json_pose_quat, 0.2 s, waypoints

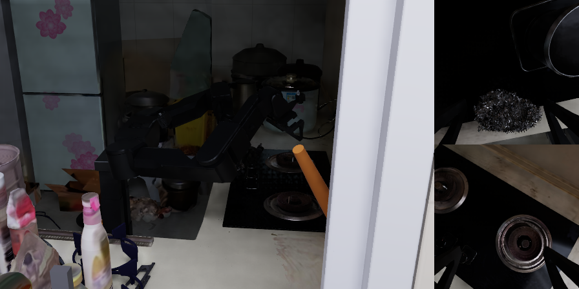R 671 -98 260, 45 32 -83, 51 -86 -5, 99. L 483 151 22, 0 -1 -100, -31 -95 1, 93. Base. Camera 531 -1694 793, -7 94 -34, 100 7 0
{"right": {"position": [0.671, -0.098, 0.260], "rotation": [0.100, -0.924, -0.249, -0.273], "gripper": 0.099}, "left": {"position": [0.483, 0.151, 0.022], "rotation": [0.006, 0.988, -0.157, -0.001], "gripper": 0.093}, "base": [0.000, 0.000, 0.000]}

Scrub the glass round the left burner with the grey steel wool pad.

{"right": {"rotation": [0.101, -0.924, -0.249, -0.273]}, "left": {"position": [0.483, 0.151, 0.021], "rotation": [0.005, 0.987, -0.158, -0.001], "gripper": 0.054}}
